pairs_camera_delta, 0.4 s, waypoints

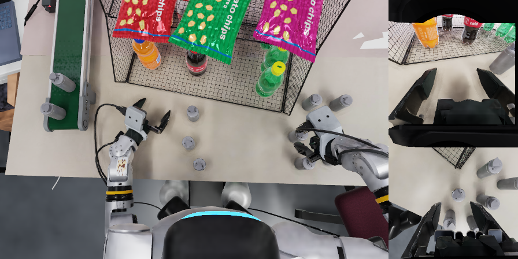R 287 26 610, -13 -15 98, 90 -43 5, 59. L -114 -66 710, 47 -76 45, 88 44 -17, 82. Camera 707, -5 -18 -98

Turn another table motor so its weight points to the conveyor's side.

R: position x=+10 y=+55 z=-22 rotation rx=-18.4 ry=+9.2 rz=-24.9 grip=+1 | L: position x=+0 y=+0 z=+0
